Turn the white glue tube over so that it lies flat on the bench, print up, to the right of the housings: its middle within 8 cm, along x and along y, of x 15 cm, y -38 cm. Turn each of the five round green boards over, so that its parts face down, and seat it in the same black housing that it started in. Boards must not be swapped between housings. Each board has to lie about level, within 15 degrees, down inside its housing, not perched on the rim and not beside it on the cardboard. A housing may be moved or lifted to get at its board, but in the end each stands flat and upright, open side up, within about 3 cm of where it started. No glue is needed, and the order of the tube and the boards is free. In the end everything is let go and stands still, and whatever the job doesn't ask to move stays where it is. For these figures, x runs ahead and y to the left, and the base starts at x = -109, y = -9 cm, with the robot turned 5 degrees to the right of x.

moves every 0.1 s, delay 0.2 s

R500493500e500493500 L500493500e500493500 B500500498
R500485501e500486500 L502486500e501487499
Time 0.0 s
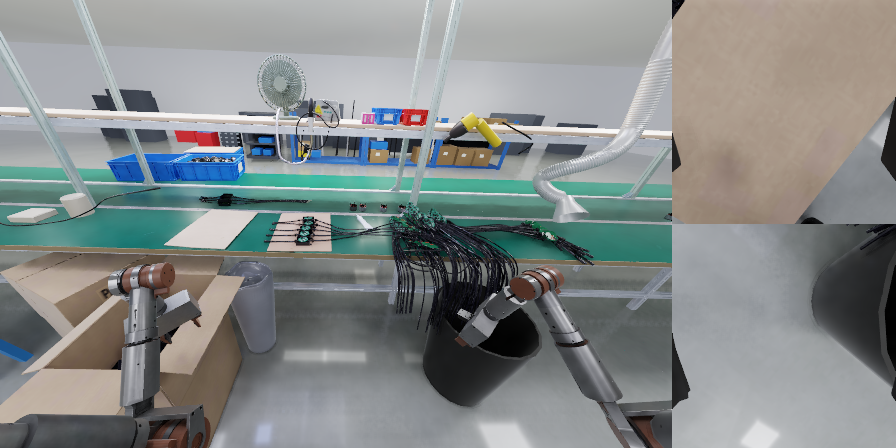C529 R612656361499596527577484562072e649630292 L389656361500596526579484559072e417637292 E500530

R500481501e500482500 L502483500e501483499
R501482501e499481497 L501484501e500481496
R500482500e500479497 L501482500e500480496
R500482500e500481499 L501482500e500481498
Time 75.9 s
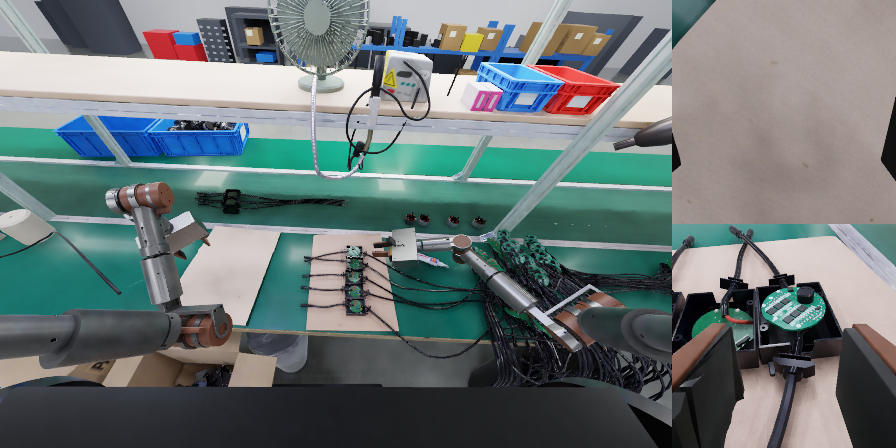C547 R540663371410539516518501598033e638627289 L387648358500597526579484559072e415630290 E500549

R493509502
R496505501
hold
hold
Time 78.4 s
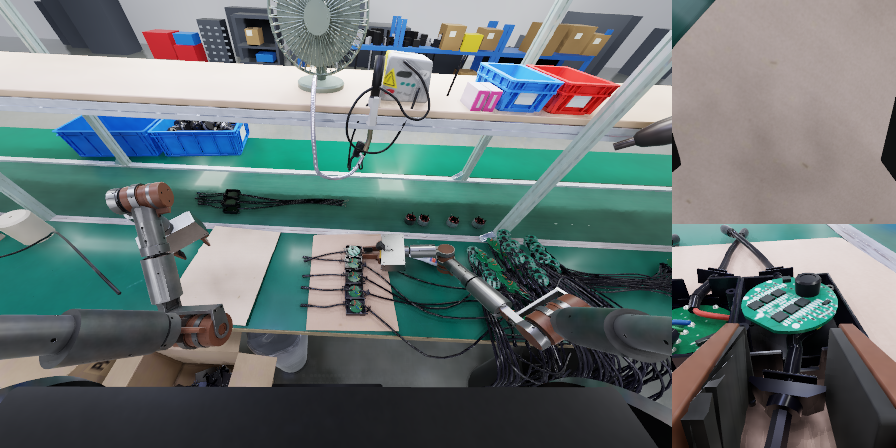C547 R532671373406530516517500599024e625630290 L387648358500597526579484559072e415630290 E500549

R498488502495501495500
R498488503493502495500
R498488503490502497500
R498489502485504497500
R498489502482506497500
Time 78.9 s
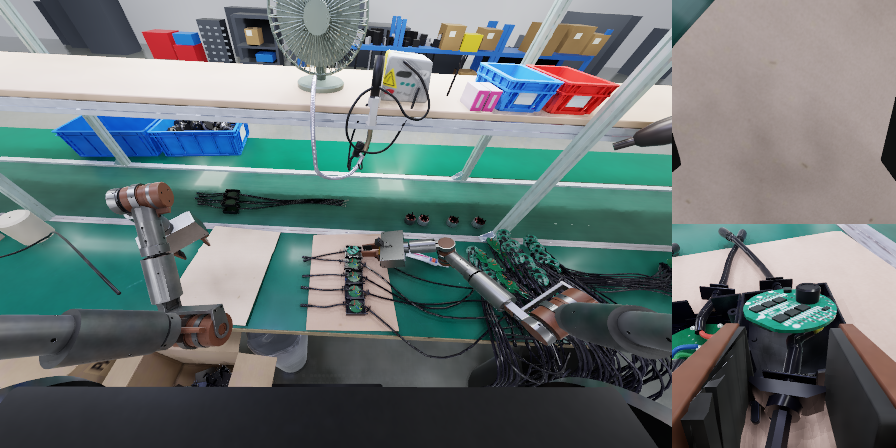C547 R531667373408537514520510598024e628628293 L387648358500597526579484559072e415630290 E500549

R498490502472511498500
R497490503463517498500
R497491503461519498500
R498493503459521499500
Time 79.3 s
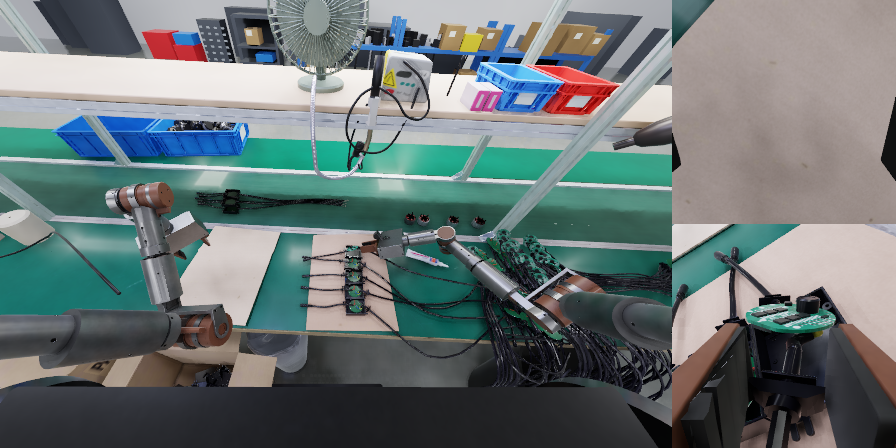C547 R529663374412547511537553576024e630623299 L387648358500597526579484559072e415630290 E500549

R498496503460521501500e492499505
R499497502462521503500e490503501
R498498502461523504500
R499500502459524504500
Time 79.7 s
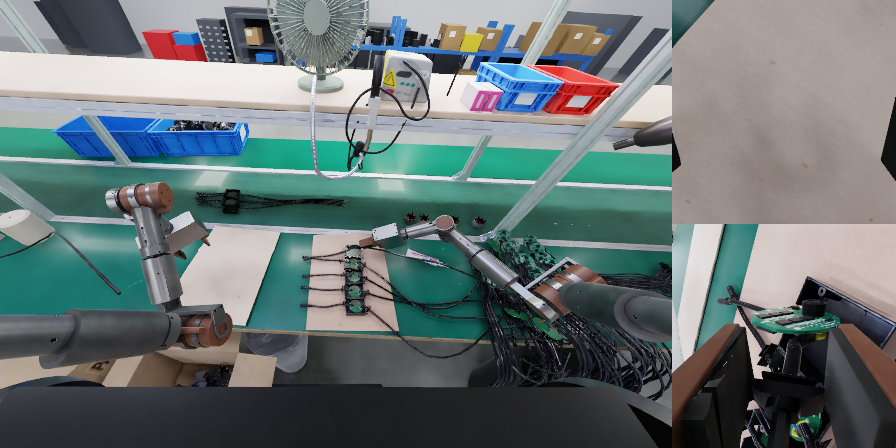C547 R529660375415552508552582524024e630620303 L387648358500597526579484559072e415630290 E500549

R500500501459523506500
R501501501459522509500
R500501501459520511500
R500503500460519512500
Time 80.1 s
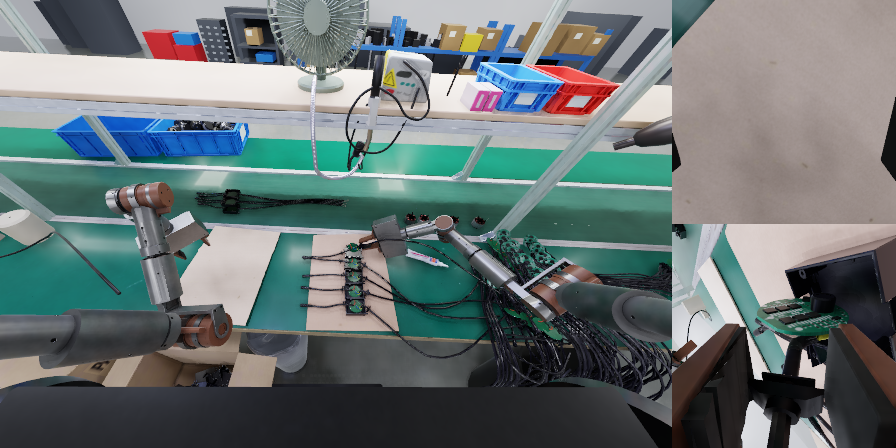C547 R529661376413549507540577450024e628621303 L387648358500597526579484559072e415630290 E500549

R500503501463517511500e486510492
R500503499465514511500e485509493
R500502500468512509500
R500502500471510506500
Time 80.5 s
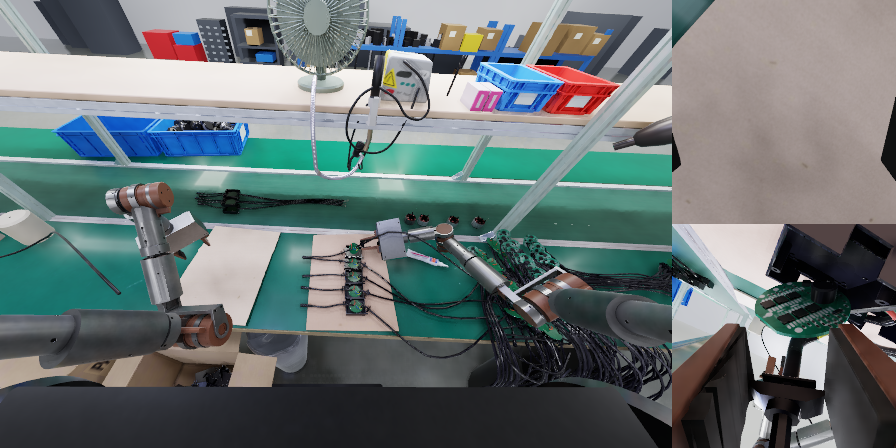C547 R529662376407536505509536407024e624624301 L387648358500597526579484559072e415630290 E500549

R500502500475509503500
R500503500477508501500
R500501500487504501500
hold
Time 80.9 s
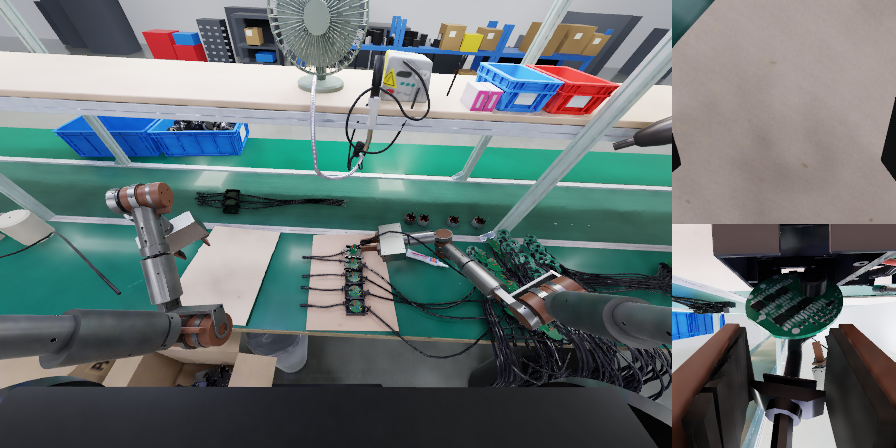C547 R529663376405531505492492401024e622625300 L387648358500597526579484559072e415630290 E500549

hold
hold
hold
hold
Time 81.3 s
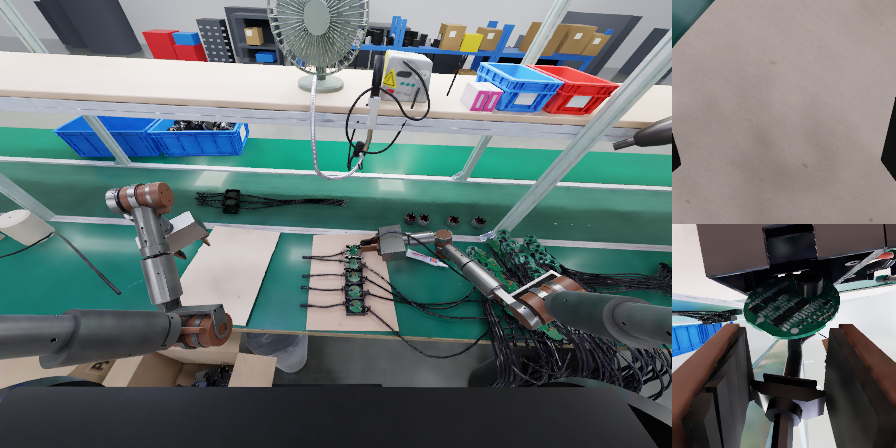C547 R529663376405531506489485402024e622625300 L387648358500597526579484559072e415630290 E500549

hold
R501502500500500497500
R503504500500500493500
R503504499500500492500
R503504500500500493500
R503505500500499493500
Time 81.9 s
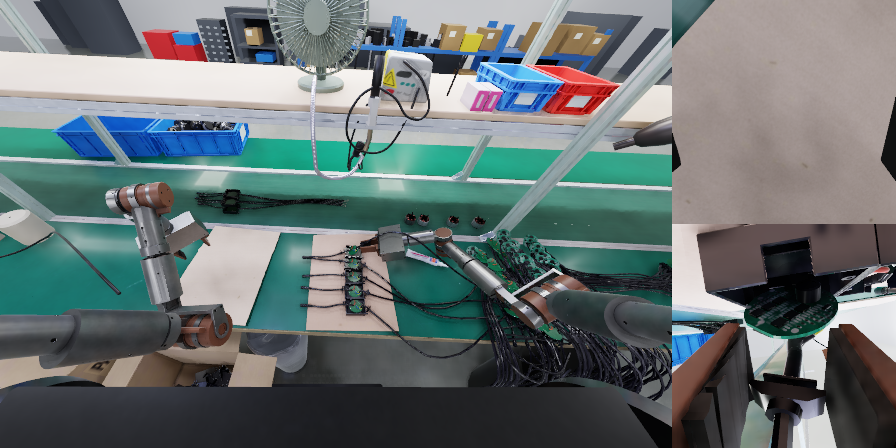C547 R530664375407537505489485402024e623624300 L387648358500597526579484559072e415630290 E500549

R502504500500499493500
R502504500502499493500
R502505500504498493500
R502505500505497493500
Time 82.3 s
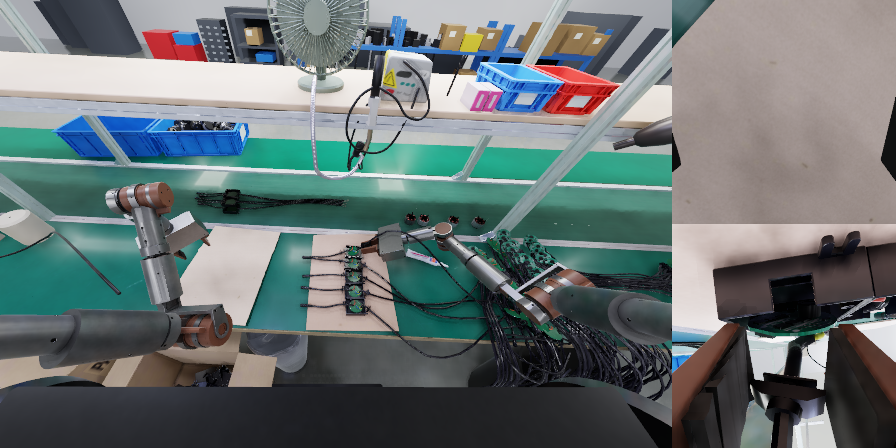C547 R531667375412547504488487402024e626622302 L387648358500597526579484559072e415630290 E500549

R502505500506496492500
R501502500516489494500
R499498501525483497500
R499498501529479494500
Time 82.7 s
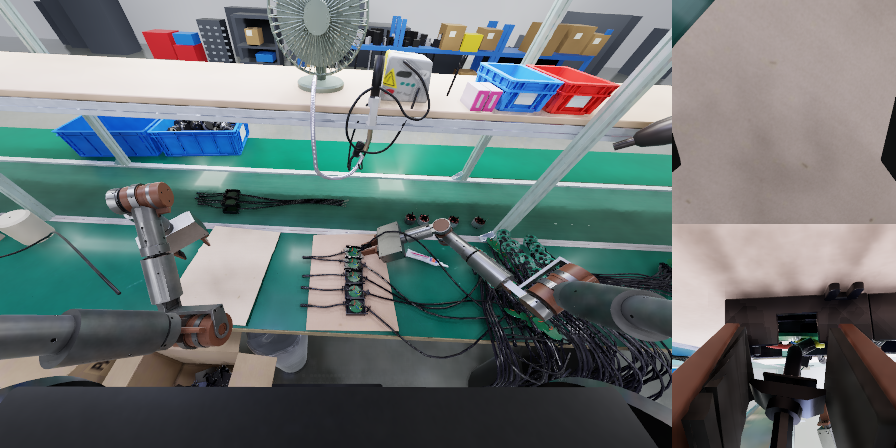C547 R531669375417556504495500400024e627620304 L387648358500597526579484559072e415630290 E500549

R500499501533475489500
R499498501534473489500
R499497500534471490500e497494507
R500497500533470492500e496496506
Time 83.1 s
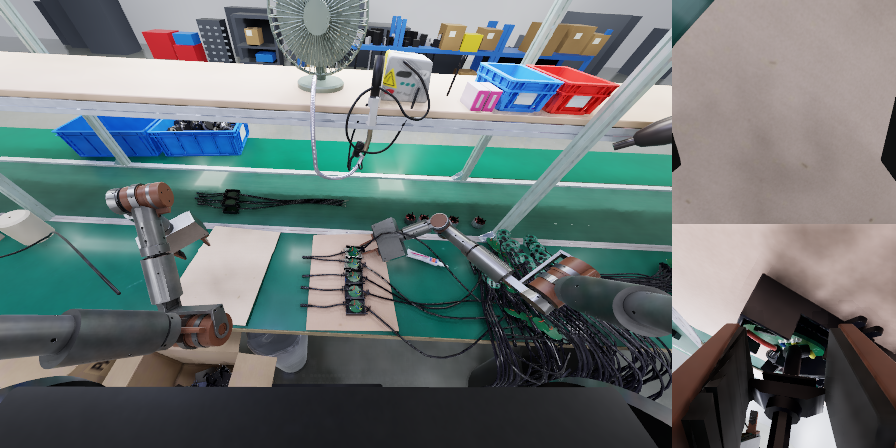C547 R531669375423564504532544416024e628618307 L387648358500597526579484559072e415630290 E500549

R499498500531470493500
R499498501531472495500
R500498499532472497500
R501499498531473497500
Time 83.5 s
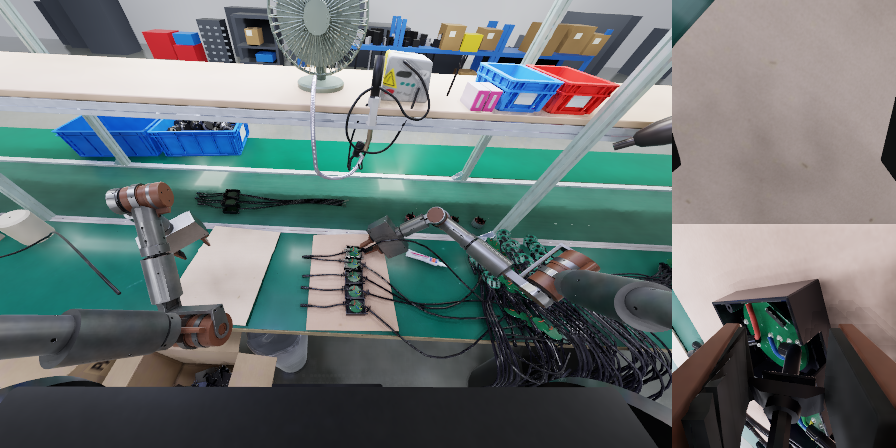C547 R531668376429570505567569471024e628615309 L387648358500597526579484559072e415630290 E500549

R501500498530473497500
R502501498532474500500
R503502498533475504500
R504506496533478507500e507522471
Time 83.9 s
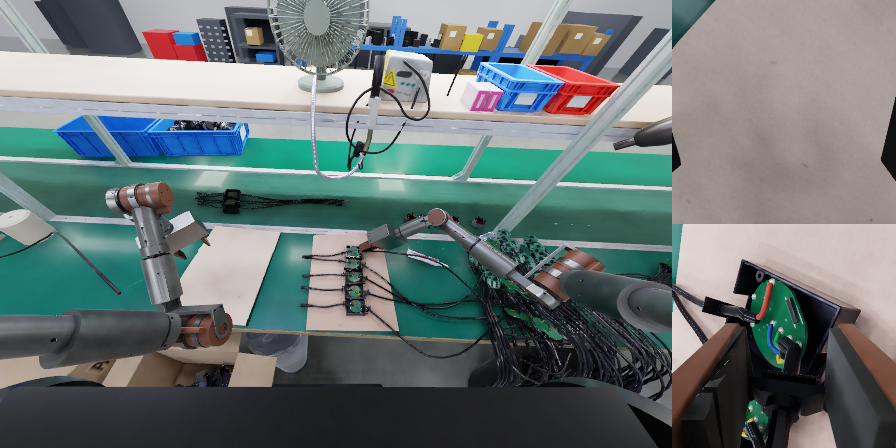C547 R530667375428568511564561546024e631617306 L387648358500597526579484559072e415630290 E500549

R504506496534481511500e501528464
R504508495531486512500
R503508496528489511500
R502507496523492508500
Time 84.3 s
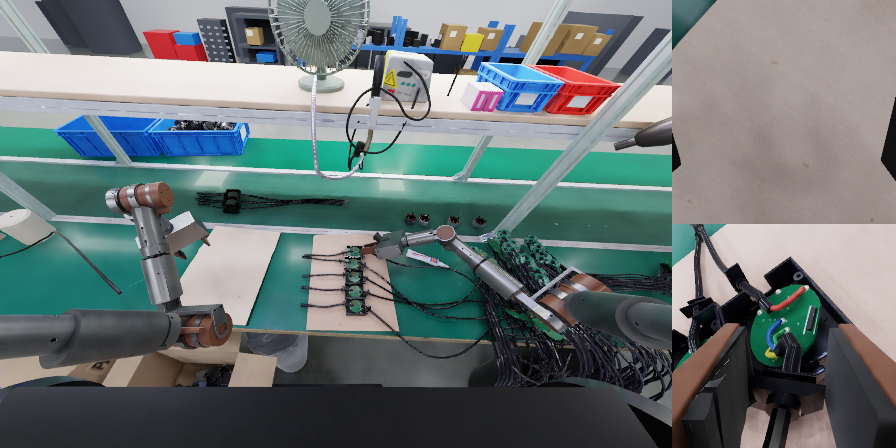C547 R532668374414548519536530588024e632625295 L387648358500597526579484559072e415630290 E500549

R502505498520495507500
R501503498514496505500
R500503499508498503500
R500501500505499501500
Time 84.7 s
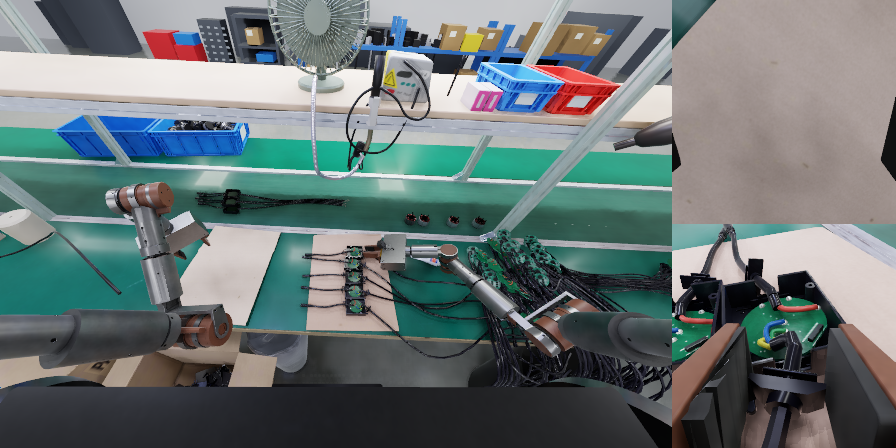C547 R533670373408534522526505597024e628631287 L387648358500597526579484559072e415630290 E500549

hold
hold
hold
hold
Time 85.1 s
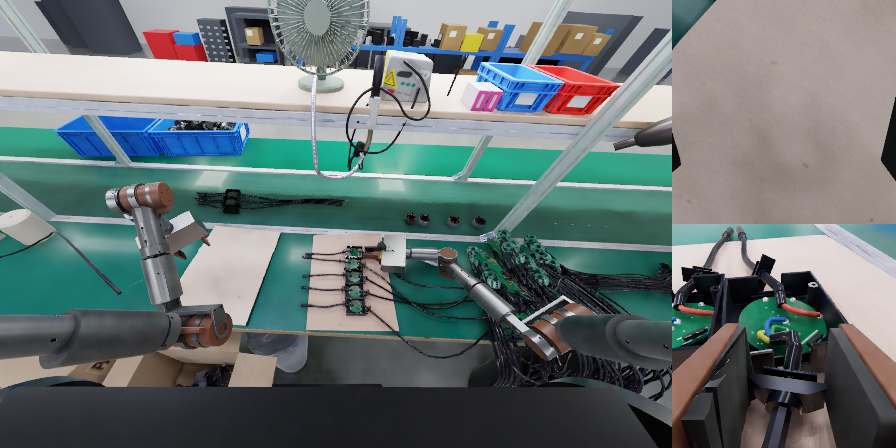C547 R533670373408531523524500597024e626632286 L387648358500597526579484559072e415630290 E500549

R500500500500500500514
R500500500500500500509
hold
hold
hold
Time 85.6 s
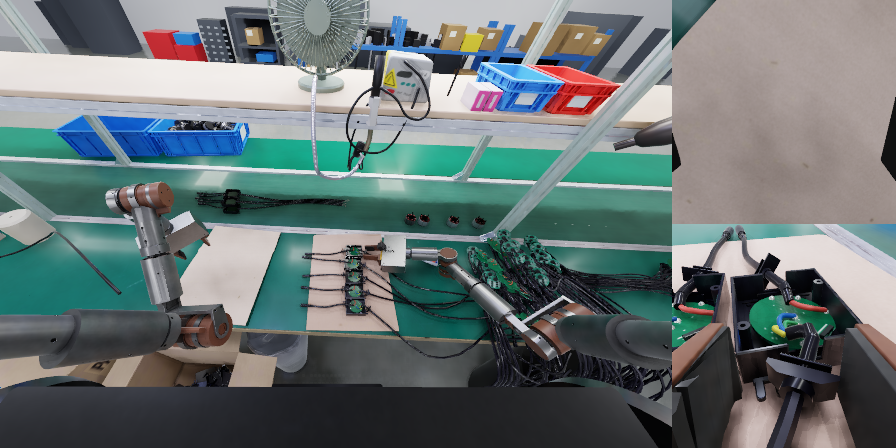C547 R533671373408531523524500597034e626632286 L387648358500597526579484559072e415630290 E500549

hold
hold
R500494500499499499500
R501488500499497498500
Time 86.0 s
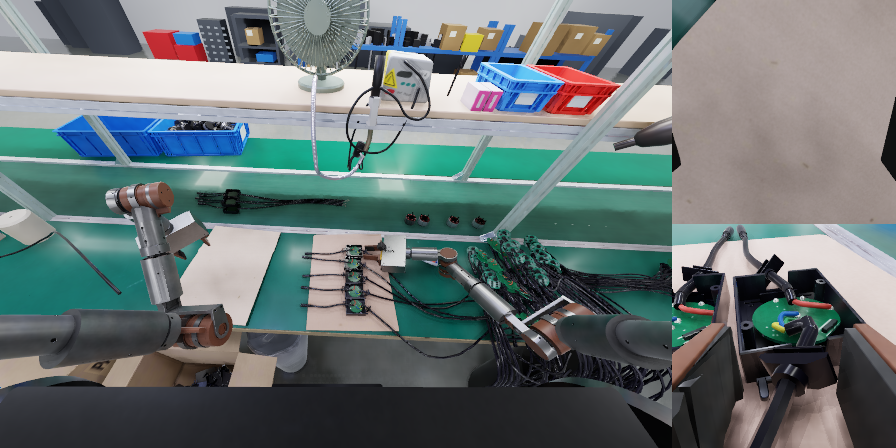C547 R533671373408531523524500597033e627632286 L387648358500597526579484559072e415630290 E500549

R503484500501495496500
R505482499501494495500
R508482497500492494500
R510483496500490493500
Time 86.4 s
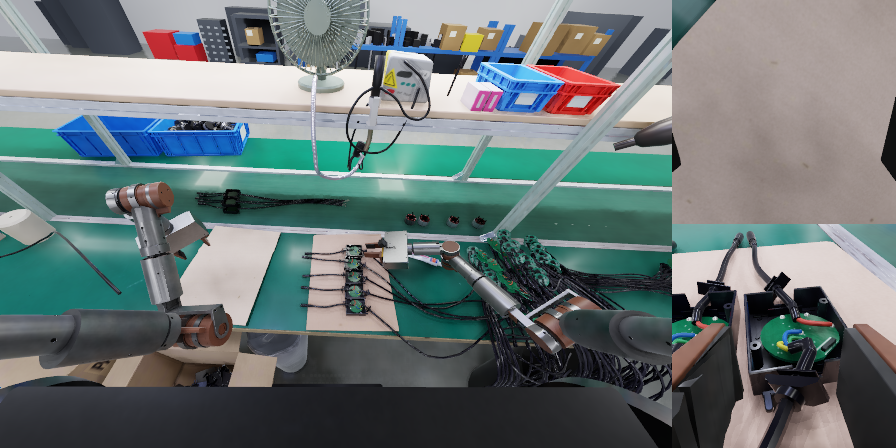C547 R534666373408534518519500598033e630629289 L387648358500597526579484559072e415630290 E500549

R514483491500489492500
R517483486500488491500
R520486483501488490500
R522488481501488490500
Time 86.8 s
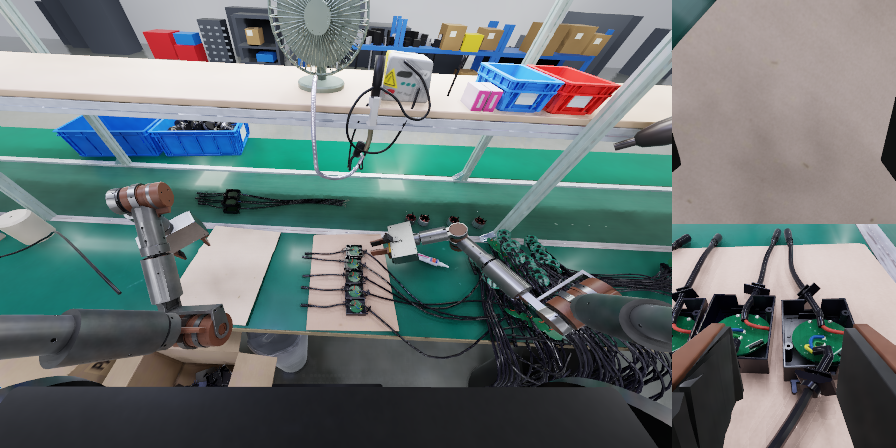C547 R540658367411546500500500600033e638621298 L387648358500597526579484559072e415630290 E500549

R520491482500490492500
R517493485500492493500
R510497492500495496500
R502499500e498502500
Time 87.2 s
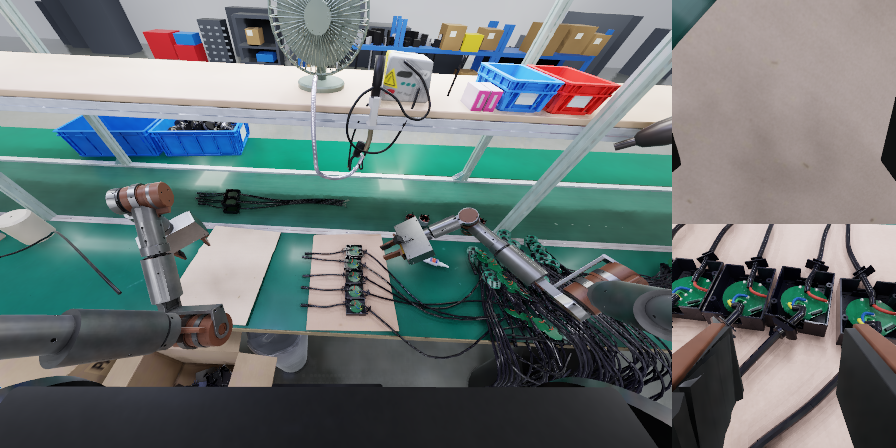C547 R548654359419557486484501599033e644615302 L387648358500597526579484559072e415630290 E500549

R500500500e497504498
hold
hold
hold
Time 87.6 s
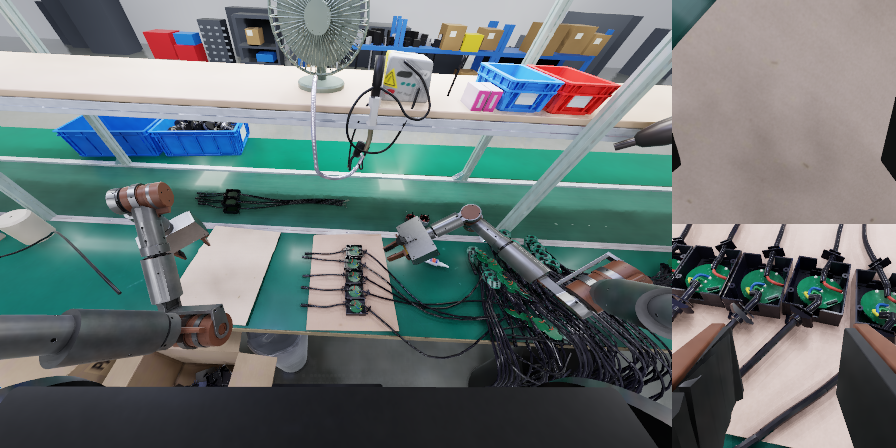C547 R549653359420558486483501599033e645614302 L387648358500597526579484559072e415630290 E500549

hold
hold
hold
hold
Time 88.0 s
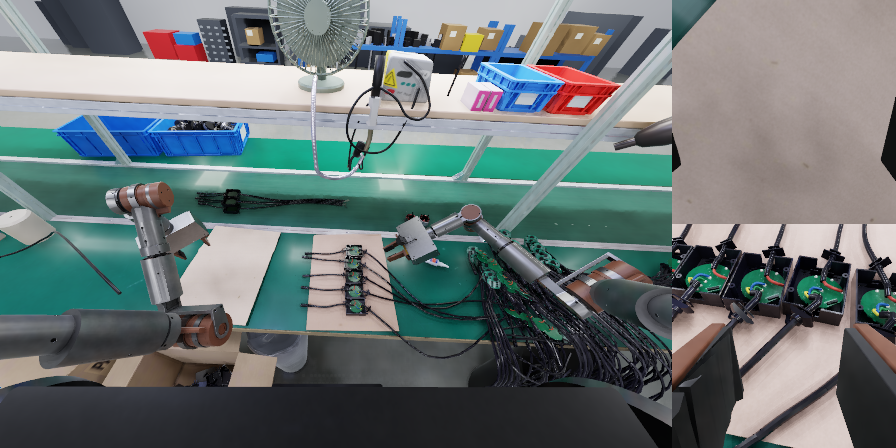C547 R549653359420558486483501599033e645614302 L387648358500597526579484559072e415630290 E500549

hold
hold
hold
hold
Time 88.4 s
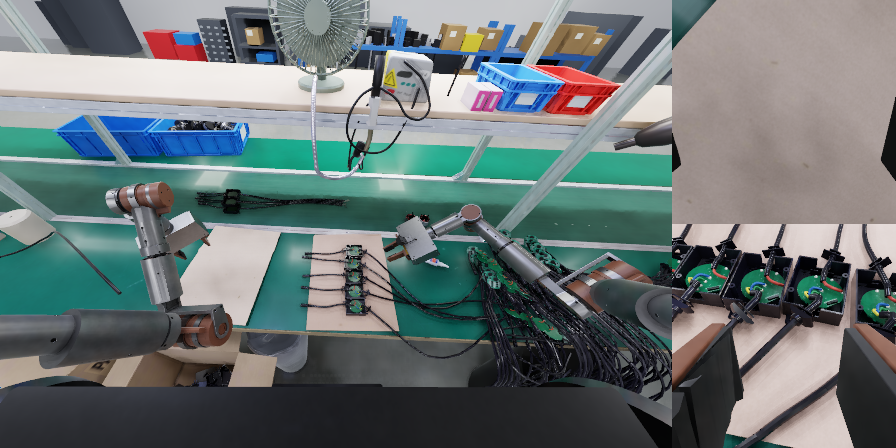C547 R549653359420558486483501599033e645614302 L387648358500597526579484559072e415630290 E500549

hold
hold
hold
hold
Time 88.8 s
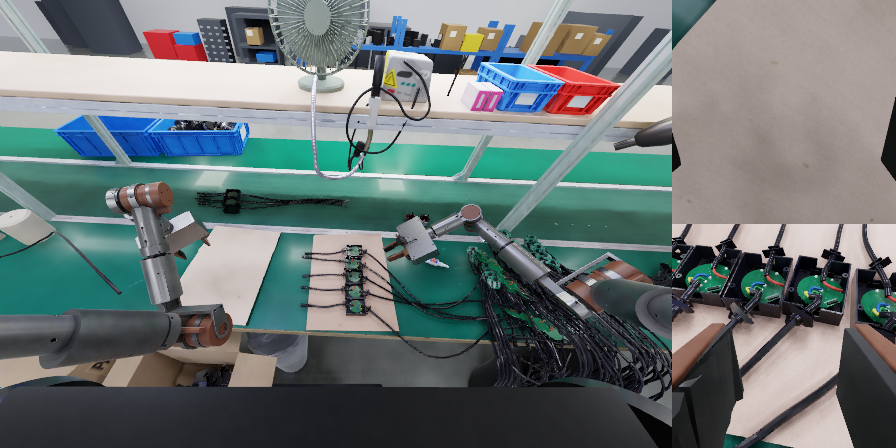C547 R549653359420558486483501599033e645614302 L387648358500597526579484559072e415630290 E500549

done
